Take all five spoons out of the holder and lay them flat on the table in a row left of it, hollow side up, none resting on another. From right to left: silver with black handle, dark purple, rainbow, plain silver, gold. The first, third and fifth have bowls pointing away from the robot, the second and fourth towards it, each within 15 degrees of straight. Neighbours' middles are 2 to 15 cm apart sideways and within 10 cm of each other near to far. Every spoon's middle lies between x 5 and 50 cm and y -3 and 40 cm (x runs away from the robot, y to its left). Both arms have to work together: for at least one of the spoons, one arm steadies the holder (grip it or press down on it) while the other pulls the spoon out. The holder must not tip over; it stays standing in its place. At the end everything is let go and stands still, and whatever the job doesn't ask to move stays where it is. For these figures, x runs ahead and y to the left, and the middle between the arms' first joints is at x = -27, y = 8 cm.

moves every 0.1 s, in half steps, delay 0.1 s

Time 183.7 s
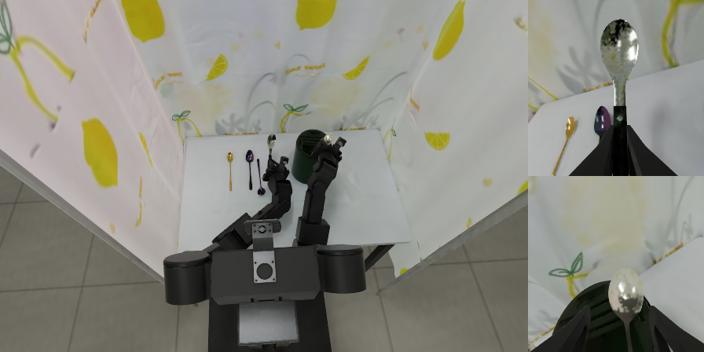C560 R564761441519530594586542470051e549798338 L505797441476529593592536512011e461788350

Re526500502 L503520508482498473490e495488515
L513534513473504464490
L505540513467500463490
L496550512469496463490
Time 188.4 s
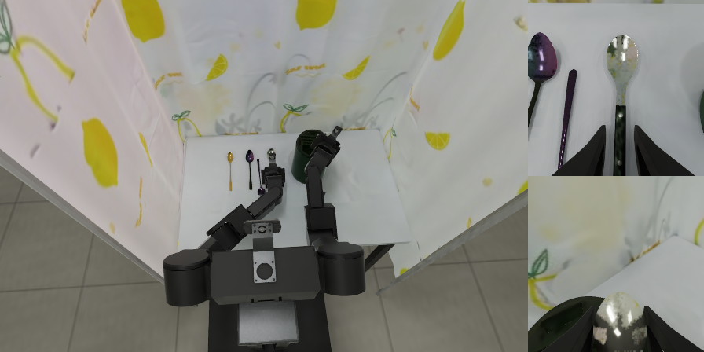C560 R567767450533544584585525453036e562791351 L508814441495566575600500507024e456784356

R500500500500500500465
R500500500500500500465
R500500500500500500465
R504478500
R508458502503500499490
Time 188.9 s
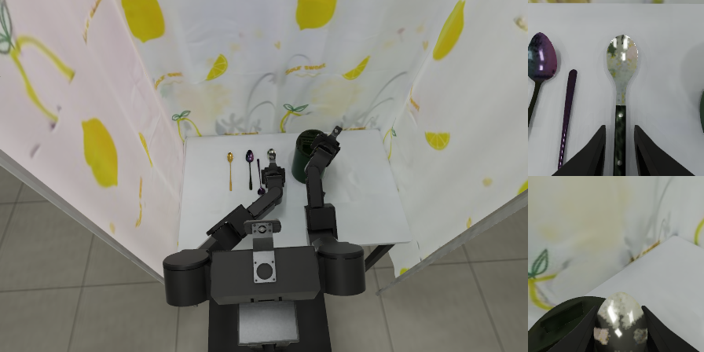C560 R567767450532545583585525453036e562790352 L508814441495566575600500507024e456784356

R512422499512502495490
R517408493515506492490
R513394482523506489490 L495496497500500496500
R504390475527504487490 L490492493500498491500e478498505
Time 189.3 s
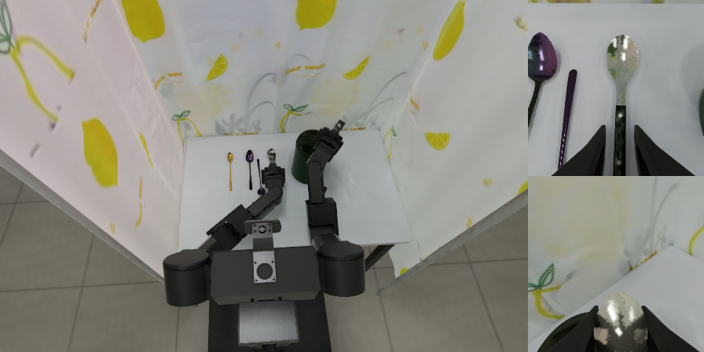C560 R569753450537538585584525452036e562788356 L508814441496565576600499506025e455784356

R495398464529506486490 L481488488497496487500e469500500
R492400458532508485490 L469486491498496490500
R485404454535506484490 L469480491499494484500
R479404452536504482490 L470480485497492479500
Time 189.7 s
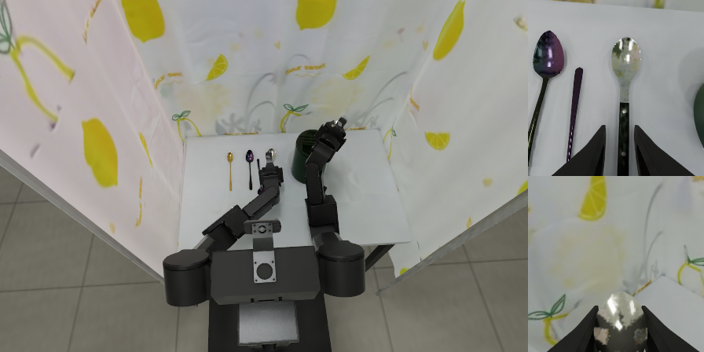C560 R570735444546517587584524451036e563786357 L505809439500566575599490508025e450784356

R465404440539502479490 L462486477494492477500
R452400431546500476490 L459486475493492474500
R415436433542480474490 L453478477494488472500
R384480440533462469490 L453474474495488470500e458516472
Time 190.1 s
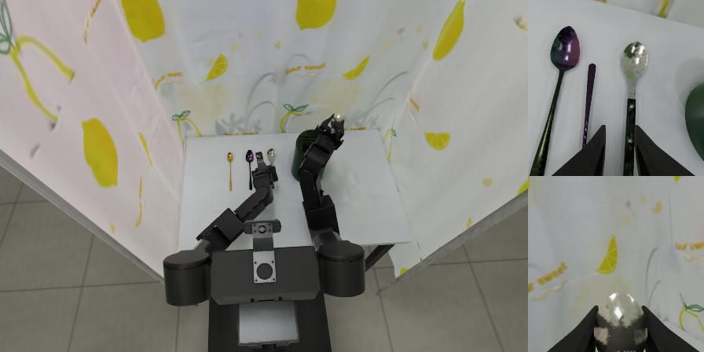C560 R561714433545480587589523460036e564787355 L499805435507569572596475515025e444787352

R378520444526458466490 L456474472495490469500e457516470
R392524444528460467490 L450472475496490471500
R395540446528460467490 L453472474495488470500
R396556448528458467490 L453472472495488470500
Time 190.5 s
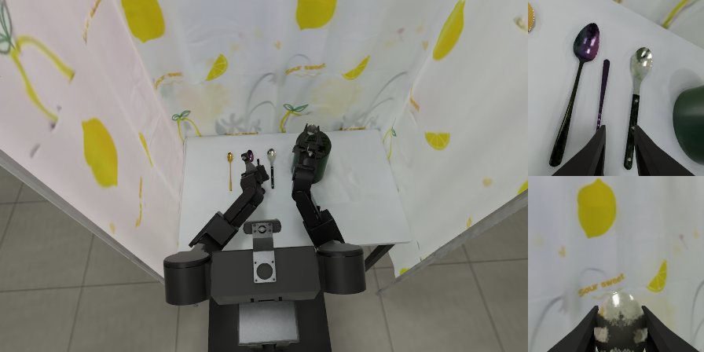C560 R537718424510453588599505491036e571792345 L492799430517569570587456522025e438789347

R402578454523460467490 L453472472495490470500
R409590459521462466490 L448474474495488470500
R409600468520462465490 L448472474495488470500
R410608471519464462490 L449472472495488470500
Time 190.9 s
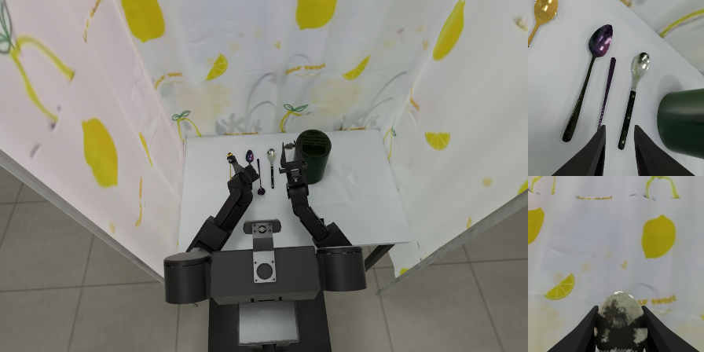C560 R517730414473436572596481519036e582793337 L484793425527568569575440529025e434792341

R410608473518464464490 L451472473495488470500
R410606471518464464490 L450474475494488472500
R410604471520466463490 L453476477496490476500
R411596472524464465490 L455476478498490477500
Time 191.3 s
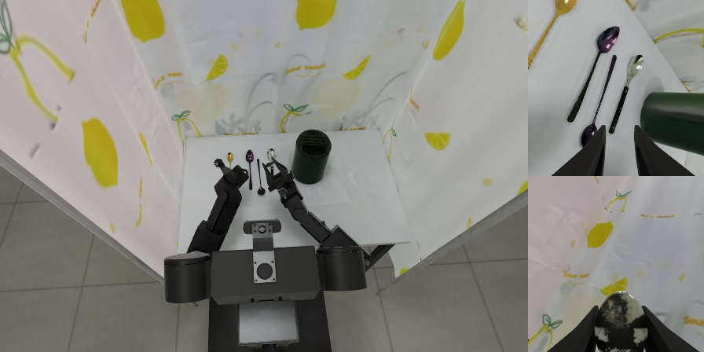C560 R498749406441435548581454537036e587790338 L477787421536564568560428536025e433795336

R414592475524464465490 L460484478495490478500
R414594475524466465490e478486545 L462486481496490480500
R423584475520470470490e469490540 L466488483496492485500
R427572480515474474490 L470490483496494485500
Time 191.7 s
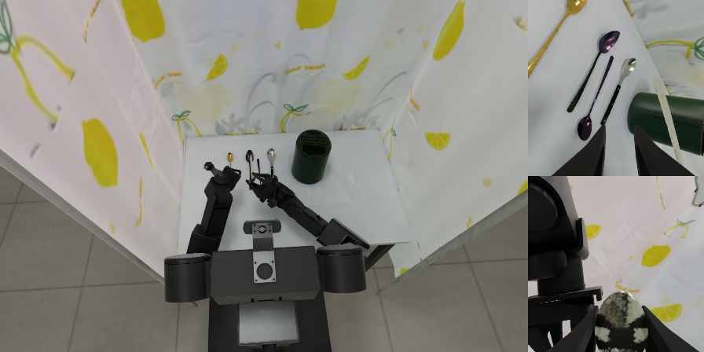C560 R482766400418446519557430543036e585787346 L472783417541561568548422540025e432796332

R439550479513478482490 L475492488497496487500e506508483
R453538486511484487490 L474496489497494492500
R474524489506490492490 L484502492498494495500
R486510493 L495504493
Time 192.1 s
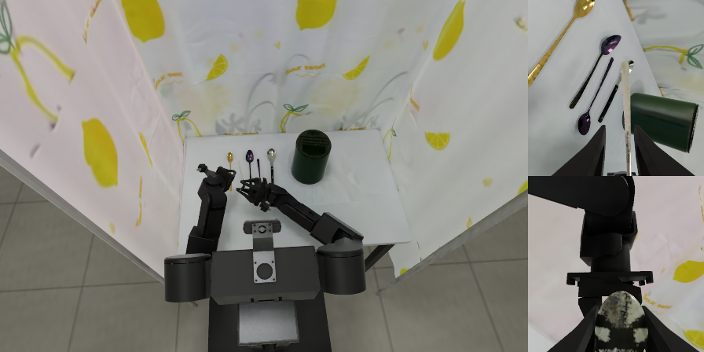C560 R474773397412453505544421543036e580785352 L468781416542559569543420542025e432797331

R494500495 L496506494
R493500492 L497506496
R493500492 L497506496
R493500492 L497506496
R495500493 L500504496
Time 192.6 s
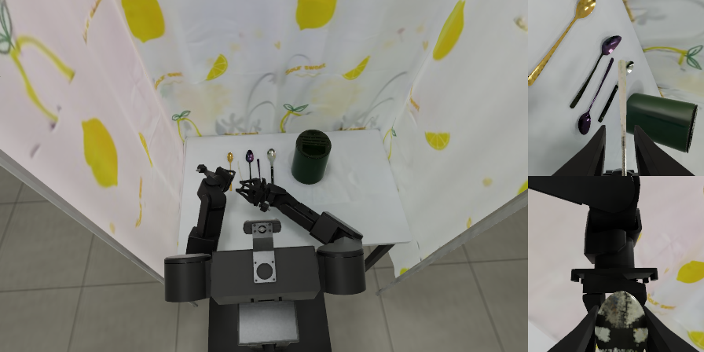C560 R474774397412454504544421543036e580785352 L467782415542559569542420543025e432797330

R496498496
R497498496
R497498496
hold
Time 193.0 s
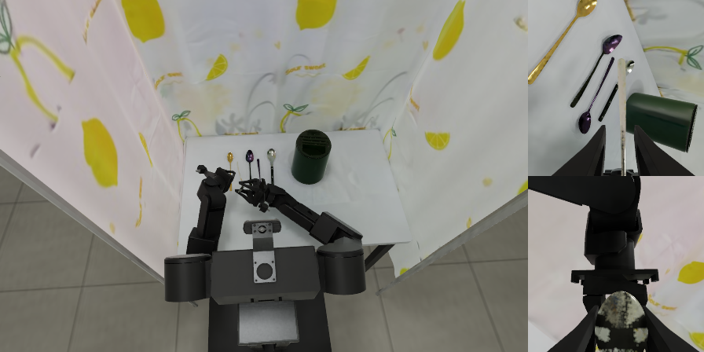C560 R473774397411454504543421543036e580785352 L468782415542559569542420543025e433797330

hold
L511508514500502504500
L520518528499502511500
L523526534497502510500
L526524533497504505500
L520518528
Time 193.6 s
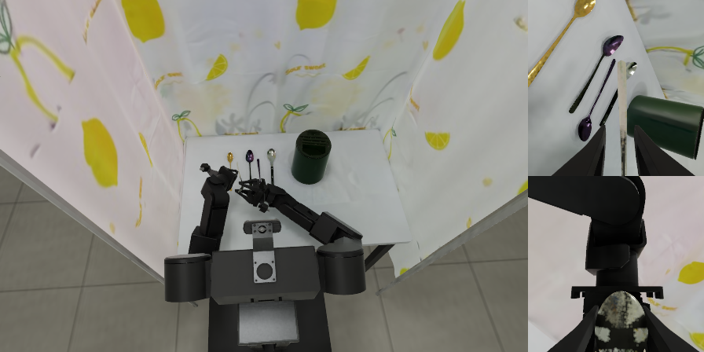C560 R473774397411454504543421543036e580785352 L471785420541561569545422542025e435797331

L513516522
L507508517
L504502511
L500498509
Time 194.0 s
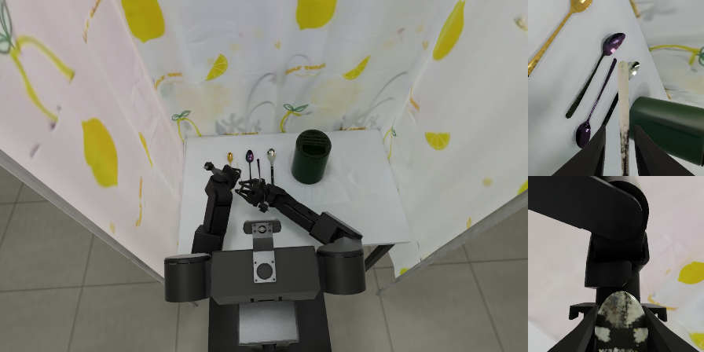C560 R473774397411454504543421543036e580785352 L473788421541561567546422543025e437797332

L500496509
L500496509
L500496509
L500496504
hold
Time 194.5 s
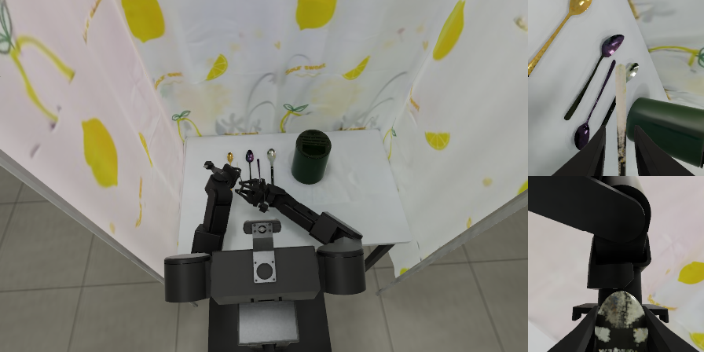C560 R473774397411454504543421543036e580785352 L473787422541561568546422543025e437797333

hold
L499500502502500501475
L499500502502500501475
L501502498498500499489
